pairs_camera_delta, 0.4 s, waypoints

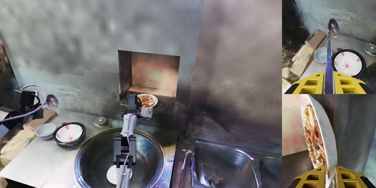R -9 93 1267, 26 -6 96, -13 99 9, 8. L -503 72 937, -25 -7 97, 97 -3 24, 8. Camera 943, 0 -85 -52

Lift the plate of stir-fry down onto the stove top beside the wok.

R: position x=+1 y=-15 z=-9 rotation rx=+2.5 ry=+0.4 rz=+0.3 grip=-8 | L: position x=-20 y=+25 z=+31 rotation rx=-12.3 ry=-3.6 rz=-6.7 grip=-8
